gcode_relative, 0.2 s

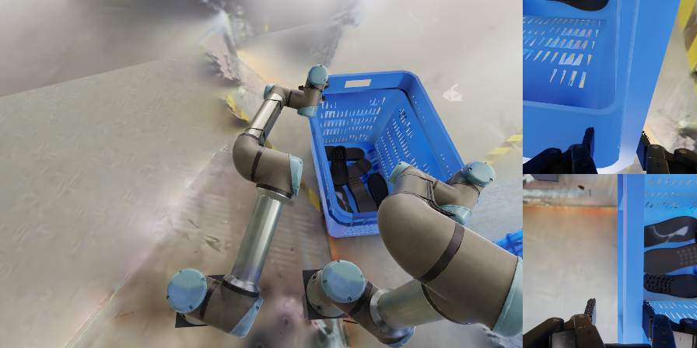R 239 -599 474, 5 0 -100, 100 2 5, 49. L 901 -283 480, 60 -12 -79, -2 99 -17, 45. Camera -154 12 1458, 52 -2 -85, -5 -100 -1

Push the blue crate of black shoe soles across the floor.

T1 G91 G1 X-8.5 Y3.7 Z0.4 A-0.1 B0.3 C-1.4 S47.6
T2 G91 G1 X-1.1 Y-13.7 Z-0.2 A0.1 B-0.4 C-1.5 S44.9
